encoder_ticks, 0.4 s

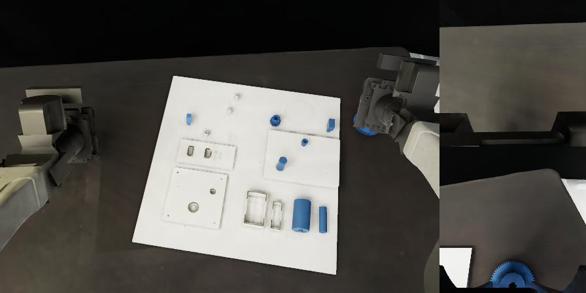R joints -13 125 89 -11 0 0, 527 -374 24, 67 -16 -73, -23 -97 1, 51. L joints -2 119 76 -2 0 0, 510 231 19, 71 -3 -70, -4 -100 0, 33. Camera 154 -14 735, 42 -4 -91, -7 -100 1
1897,3473,3066,1923,2050,2045,51,2024,3397,2916,2021,2048,2047,33

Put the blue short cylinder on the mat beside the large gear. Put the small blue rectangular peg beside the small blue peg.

1904,3425,3113,1819,2047,2044,51,2014,3347,3000,1880,2042,2042,33
